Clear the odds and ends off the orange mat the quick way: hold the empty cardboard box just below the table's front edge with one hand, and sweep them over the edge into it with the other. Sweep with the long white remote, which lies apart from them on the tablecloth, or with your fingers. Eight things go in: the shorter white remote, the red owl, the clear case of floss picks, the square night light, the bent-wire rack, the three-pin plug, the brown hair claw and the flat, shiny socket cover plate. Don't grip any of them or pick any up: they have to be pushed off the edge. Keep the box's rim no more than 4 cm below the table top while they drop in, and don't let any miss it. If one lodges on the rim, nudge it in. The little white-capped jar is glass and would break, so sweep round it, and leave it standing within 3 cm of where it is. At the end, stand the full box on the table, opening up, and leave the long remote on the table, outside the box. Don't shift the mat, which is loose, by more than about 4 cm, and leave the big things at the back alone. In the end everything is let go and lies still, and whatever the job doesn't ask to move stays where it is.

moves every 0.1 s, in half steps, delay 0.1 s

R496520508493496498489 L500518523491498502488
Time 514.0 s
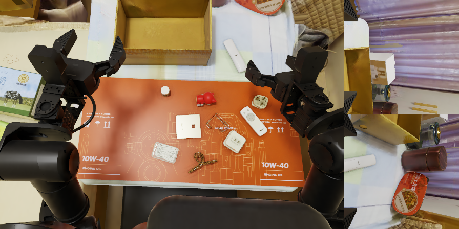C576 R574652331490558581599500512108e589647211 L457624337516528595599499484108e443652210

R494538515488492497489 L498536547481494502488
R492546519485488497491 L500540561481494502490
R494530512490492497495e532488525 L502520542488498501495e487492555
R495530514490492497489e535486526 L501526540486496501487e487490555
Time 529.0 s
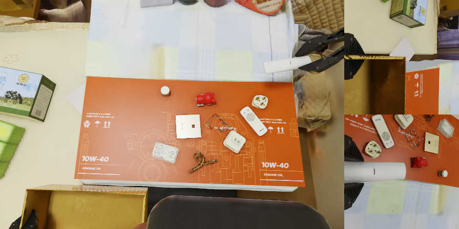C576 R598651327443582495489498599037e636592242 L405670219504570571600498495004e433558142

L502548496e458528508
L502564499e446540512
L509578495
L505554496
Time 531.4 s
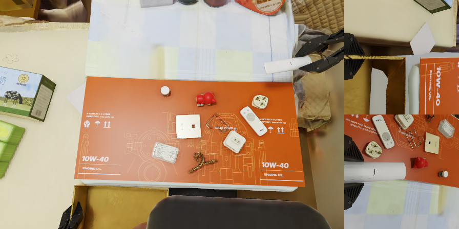C576 R598651326443582495489499599037e636589243 L420709219504570571600498496004e422590145

hold
L502502496
L502502496
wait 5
R471512502 L512500499
R444524503500498500490 L523500497
R428530498499494498490 L532500498
R449524497 L520500500
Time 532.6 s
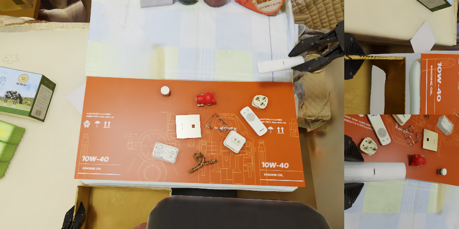C576 R590654328443582495489498599037e636589243 L424709219505570571600498495004e423590144

R448522498 L520498500500500500497e491496505
R439528500498498501490 L524498499e488496504
R424532496498494501490 L534498499
R449524497 L523498500
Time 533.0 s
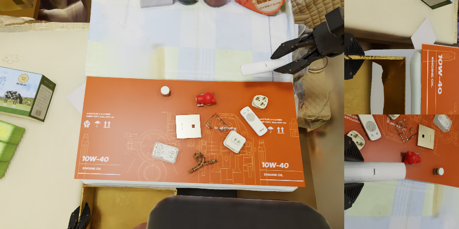C576 R579659328443582495488498599037e634592246 L428709218504570571600498495004e423589144

R449522497 L521498501
R439526500499498498490 L526500500
R424532496498494501490 L530500499e497500502
R446522496 L520498500e489500506
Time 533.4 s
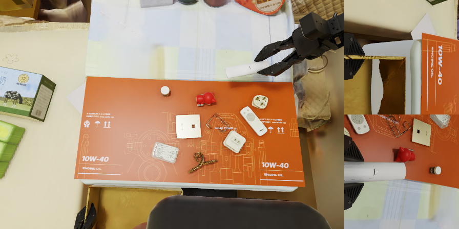C576 R568664329443582494486498599037e631594249 L433710218504571571600499496004e424589144

R451524495 L524496502
R440528501499498498490 L527498502
R424532496499494498490 L530500499
R446522496 L520500500
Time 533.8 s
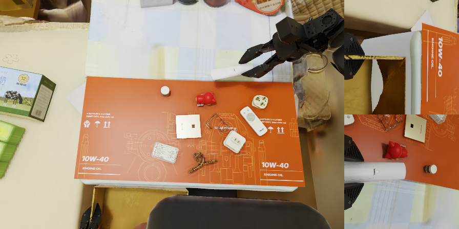C576 R559668329444582493486499599037e627597252 L437709218504570571600498495004e424590144

R455532494e477528510 L524498502e494502502
R453546498e471536512 L532498503e495504504
R454544496 L535498503
R475552497 L531498501
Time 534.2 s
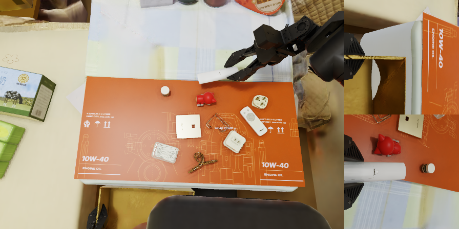C576 R549675329444582492484499599037e623602255 L442709217504570571600499495004e424590144

R487566500 L531500501
R491568495497498500490 L531500501
R492546493 L535498503e497506502
R498528497 L542498502e495508504
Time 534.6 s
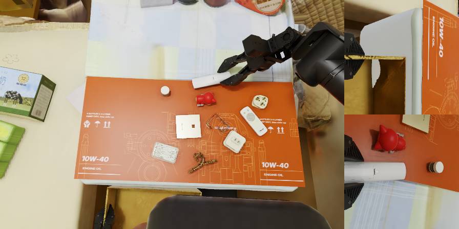C576 R547686329444582492484499599037e619607256 L448709217504570571600499496004e426591143

R504514469 L545498503
R509508440 L537498502
R514506421 L530500502
R509504443 L521500501e491508505
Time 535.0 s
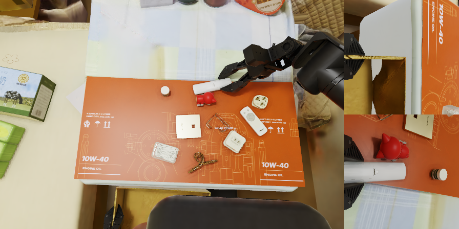C576 R548688320444582492484498599037e623606251 L456709217505570571600498495004e426592143

R509502443 L520498502e488508507
R510502434500502500490 L528498503
R514504421500504500490 L534498501
R509504443 L522498503
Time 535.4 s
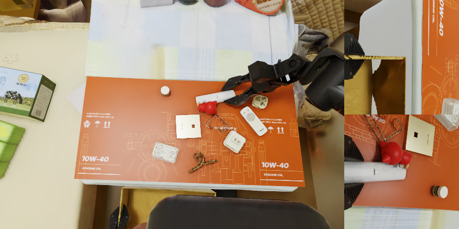C576 R551688309443582494486498599037e631603243 L461709217504570571600499495004e427593144

R505502451497516500490 L527500502
R502500450497534500490 L538500503e500514503
R500502442497536500490 L548498503e499516506
R495502445500536500490 L551498503
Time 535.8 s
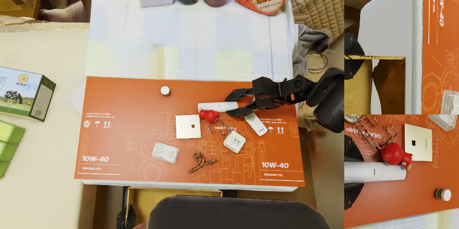C576 R552688301443582505506498600037e637599234 L468710217504570571600499496004e429595143

R492500448500536500490 L550498502
R491500446497536500490 L548498503
R481500436497526500490 L542500502e501520504
R475500426498518501490 L540500502e493522508
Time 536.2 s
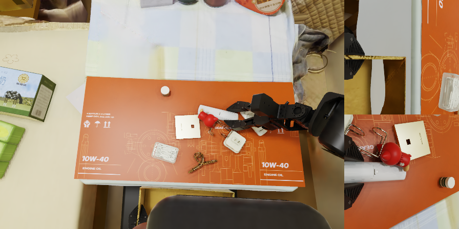C576 R551688292447582520532497595037e641595226 L477709217504570571600499496004e431598143

R474500431497512502490 L535500503
R476502427496504501490 L520500500
R473502427 L504500502
R470502419e503504478 Le482508509
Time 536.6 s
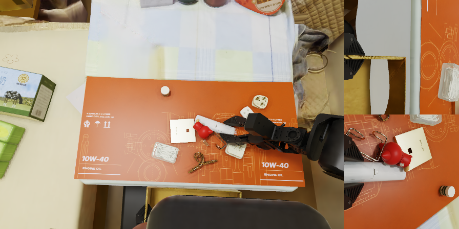C576 R546688279448582523537498593037e643593222 L481709217505570571600498495004e430600144

R479502440 Le479510512
R477500442 L504498502
R476500437 L503498500
R470500419
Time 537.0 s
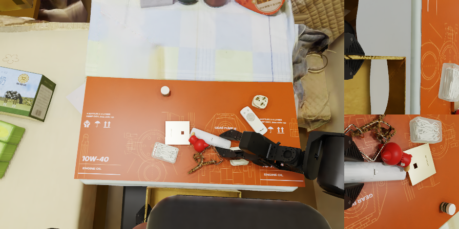C576 R543688270448582523538498593037e643593219 L481709217504570571600498496004e429601145

R479500440
R480500442
R476500437500496500490 Le488506507
R469500418 Le486506508
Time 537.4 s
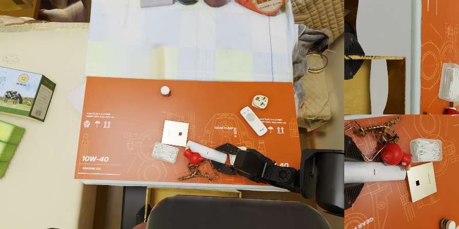C576 R539688258448582523537498593037e643594217 L481710217504570571600498496004e428601145

R476498440 L504498502
R475498438497496502490
R474498437500494500490
R467498419497492502490
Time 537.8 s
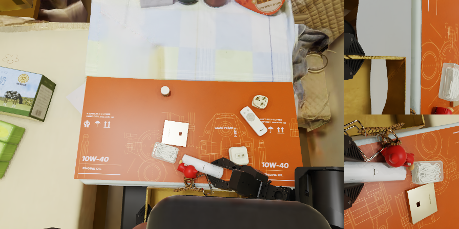C576 R535688245448583522535497594037e643596215 L481709217504570571600498495004e427602146

R475498441497494502490
R491472482498494501490
R503452513500492500490
R507448528503490500490
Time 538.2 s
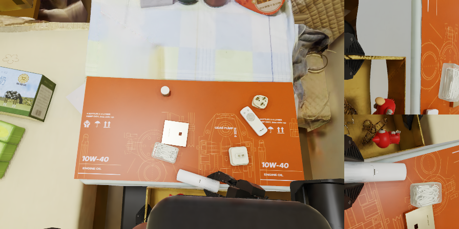C576 R532684239446583517530500595037e643596214 L481710217504570571600498496004e427602146

R504470522503494500490
R504474518503496500490
R503474513
R504472515501496502490
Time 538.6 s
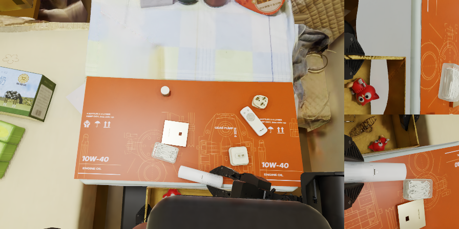C576 R533679242446583516527499596037e644591215 L481709217504570571600498496004e427602146

R503478510
R501482512502496499490 Le491504505
R499482508 Le491504505
R497482510501496502490
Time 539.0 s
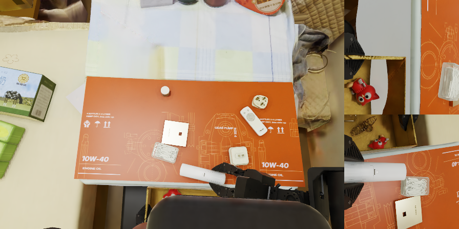C576 R534675244446583515525499597037e645587216 L481709217505570571600498495004e426602146

R499484506
R501486507
R498490504
R498494501
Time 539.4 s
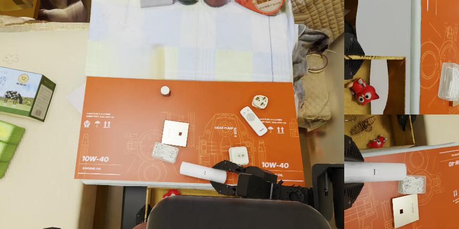C576 R535673245445582514524499597037e645586216 L481709217505570571600498495004e426603147

hold
hold
R497496500
R497496500
R499498498
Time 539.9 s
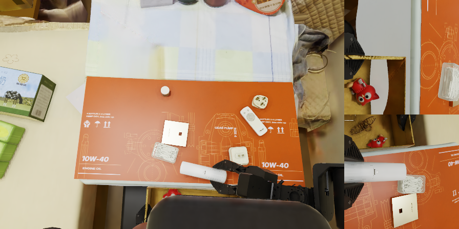C576 R535673245445582514524499597037e645584216 L481709217505570571600498495004e426603147

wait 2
R516494523500494500490
R534490547500490500490
R548492569506492498490
R549492566505492496490
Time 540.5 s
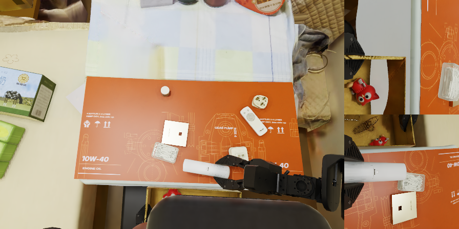C576 R539671251444582510517500598037e646579214 L481709217504570571600498495004e426603147

R550490565503492498490
R547490567504492499490
R549492566502492499490
R549490566502492499490
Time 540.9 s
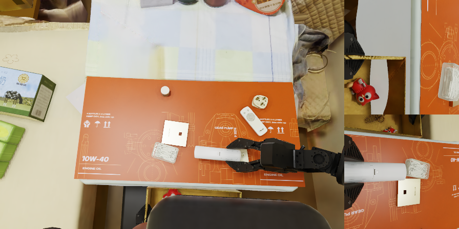C576 R548669262443582505510500600037e646574213 L481709217504570571600498495004e426603147

R547488567503492498490
R548490564503492498490
R544488567503492500490
R544490562502492499490
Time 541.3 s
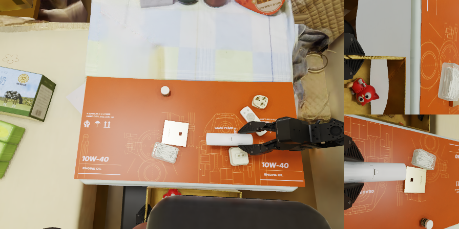C576 R556667272444582502504500600037e646573214 L481709217504570571600498495004e426603147

R542488564502492499490
R540486565503492500490
R543488565503492500490
R544490562503492500490
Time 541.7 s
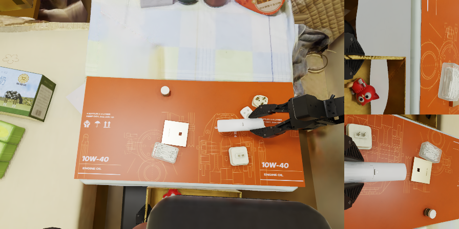C576 R565665284444583499497500600037e646577216 L481709217504570571600498495004e426603147

R543488565503492500490
R542488564502492499490
R540488565502492499490
R539486563501492502490
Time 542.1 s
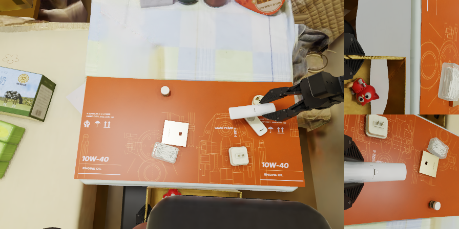C576 R573663295445583495489499599037e645583221 L481709217504570571600498495004e426603147

R537488560501494502490
R523492543
R517492535503496500490
R518492529
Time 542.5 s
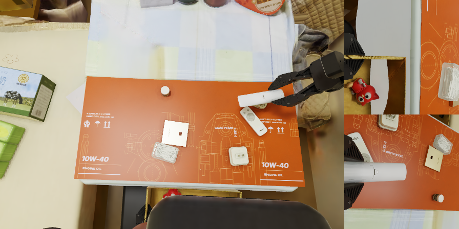C576 R580661305445583492484499599037e642589227 L481709217504570571600498495004e426603147

R519494531501498502490
R515494526500496500490e488524517
R512496521e489524516
R506498518
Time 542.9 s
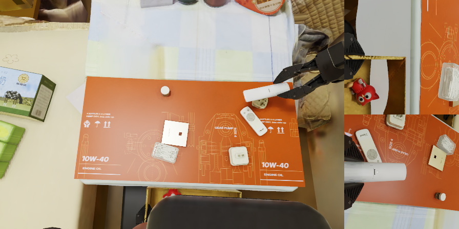C576 R584659310445583491482499598037e641592230 L481709217504570571600498495004e426603147

R508500514501498502490
R507498512
R507496515
R507498515500498500490
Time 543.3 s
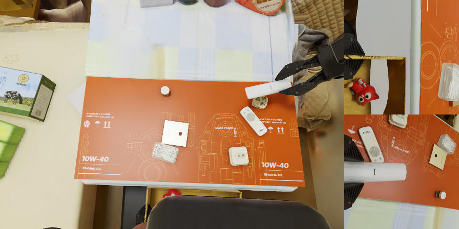C576 R585659311445583490481499598037e640594232 L481709217504570571600498495004e426603147

R503498510
R499498506
hold
hold
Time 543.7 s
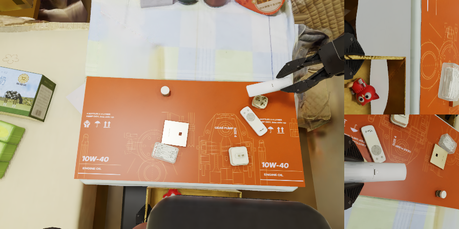C576 R586659313445583490480499598037e638595234 L481709217504570571600498495004e426603147

hold
R494522522500502500490
R489542541
R481552548498504501490
R486532531
R489536529
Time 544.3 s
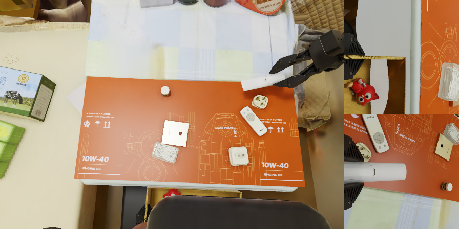C576 R584667320445583491482499598037e633602241 L481709217504570571600498495004e426603147

R491548537500504500490
R485560539
R491536525
R494542512
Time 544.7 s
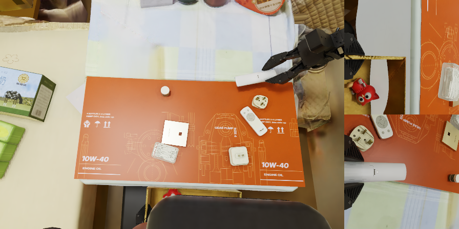C576 R582675327445583492483499599037e627606246 L481709217504570571600498495004e426603147

R499560508
R495566504
R497546500
R500528500
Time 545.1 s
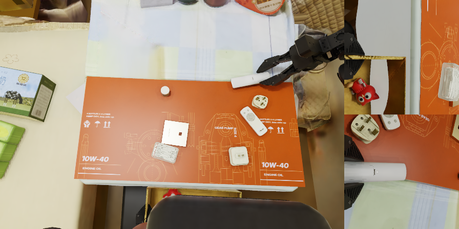C576 R582686329445583492483499599037e623610249 L481709217504570571600498495004e426603147

R507516469
R510508439
R520506421
R511504446
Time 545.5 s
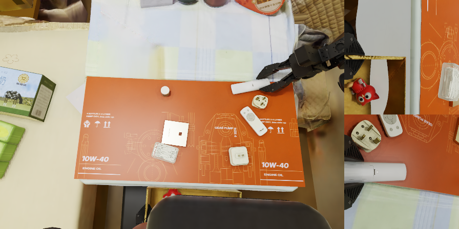C576 R583688322444583492484498599037e626610244 L481709217504570571600498495004e426603147

R511504446
R511502436
R520504421
R513504445
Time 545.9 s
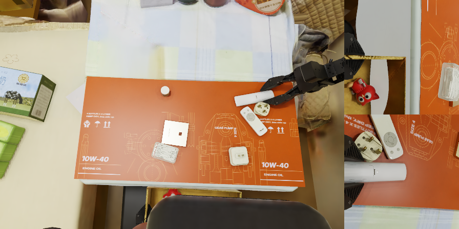C576 R585688309444583493484498599037e635604233 L481709217504570571600498495004e426603147

R510504444499512498490
R507502434500522500490
R513504432496516498490
R507506441496522498490
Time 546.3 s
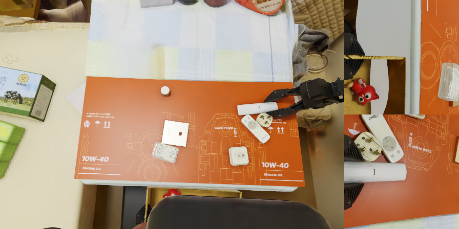C576 R587688299444583499495498600037e642594223 L481709217504570571600498495004e426603147

R501504449498534501490
R500506439496536498490
R496508440494534499490
R490504445496534501490
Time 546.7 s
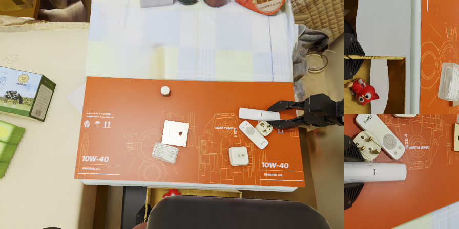C576 R587688292445582515521497598036e646581216 L481709217504570571600498495004e426603147

R489506447494536499490
R487506447494536499490
R483504449497536500490
R479504450497536500490
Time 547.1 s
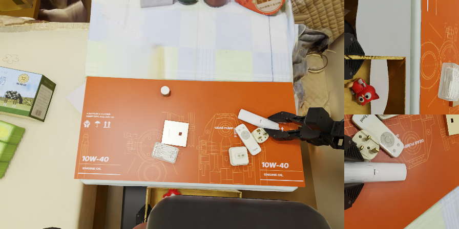C576 R586688285452582530548497588036e646572213 L481709217504570571600498495004e426603147

R476504450496536501490
R471504449496536501490
R468504452496536501490
R451502444495528504490
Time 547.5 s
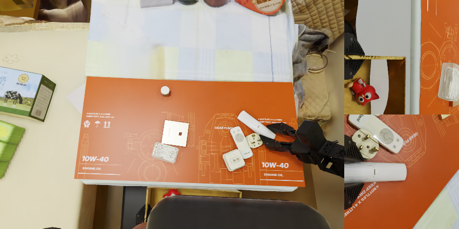C576 R581688278462583542571497571036e646569212 L481709217504570571600498495004e426603147

R443502440497522502490
R448504449497516502490
R447504448495506504490
R444502447
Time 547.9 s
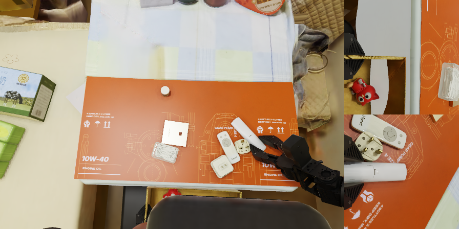C576 R574688270467583546578497562036e646572211 L481709217504570571600498495004e426603147

R436500441
R455500459
R455500459
R450502455
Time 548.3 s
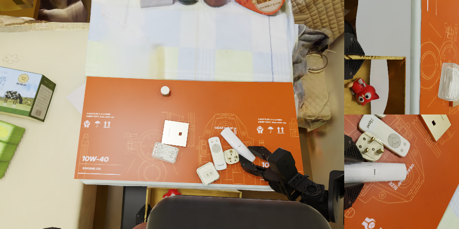C576 R564688262467583545579498562036e646578211 L481709217504570571600498495004e426603147

R433500440
R456500456
R454500457497484502490
R450500455500470500490
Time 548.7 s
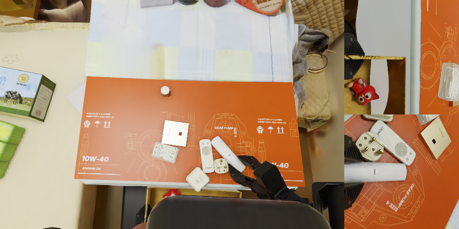C576 R554688253465583544576497565036e646586211 L481709217504570571600498495004e426603147

R445500452498464501490
R451500457498462501490
R455498462498462501490
R457498465497464500490
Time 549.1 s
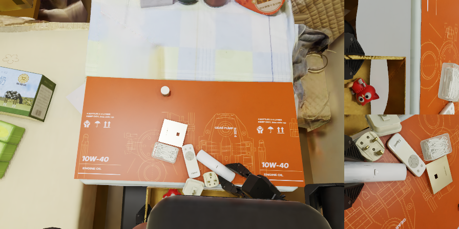C576 R544689245454583532555498583037e645590211 L481709217504570571600498495004e426603147

R449498461500462500490
R438498457500462500490
R460498468498478501490
R481466502497488502490
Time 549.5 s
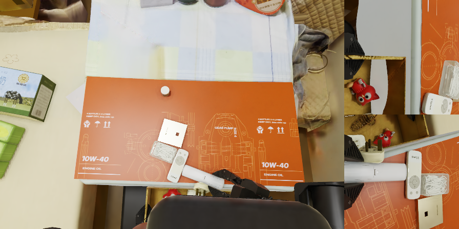C576 R534689238448583520534498594037e644594213 L481710217504570571600498496004e426603147

R498436530500488500490
R499416551506484501490
R499418551504484499490
R501450537504492499490
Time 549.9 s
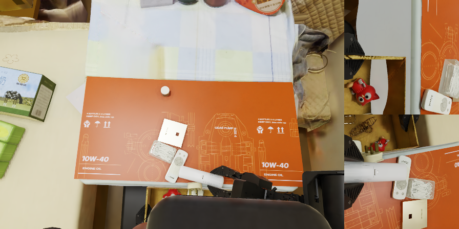C576 R534677242446583514526501597037e644591215 L481709217504570571600498496004e426603147

R499480521506498501490
hold
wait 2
R510524497
R520548497499496498490
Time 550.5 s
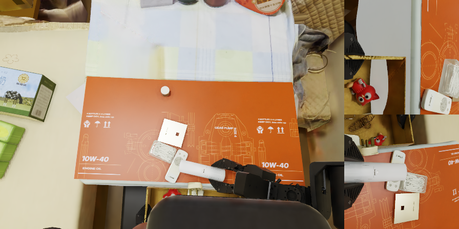C576 R533673247445582516523497597037e645589216 L481709217504570571600498495004e426603147

R531566491496496495490
R529564492
R521552481496498498490
R514542469
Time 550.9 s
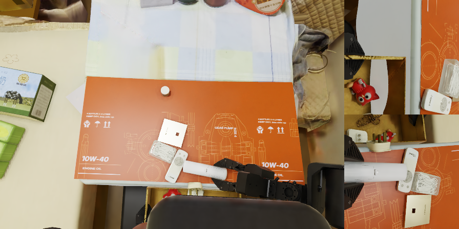C576 R538684246446583514521497598037e645589214 L481709217504570571600498495004e426603147

R502522458
R499510447497498500490
R497500444
R497500444
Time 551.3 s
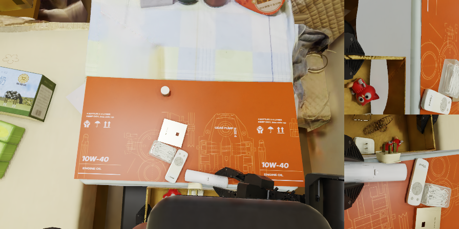C576 R539688238447584512519498598037e645588213 L481709217504570571600498496004e426603147

R494470476
R495442509
R494424541503502500490
R493424543
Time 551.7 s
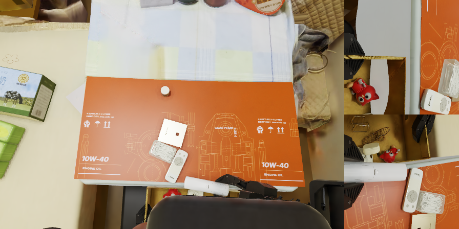C576 R538679236447584510520501598037e646584212 L481709217504570571600498496004e426603147

R496454531
R499484518
hold
hold
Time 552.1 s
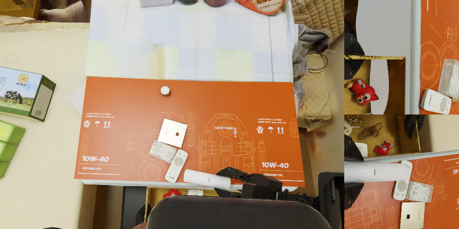C576 R537673240447584512520499598037e646581213 L481709217504570571600498496004e426603147

hold
hold
hold
hold
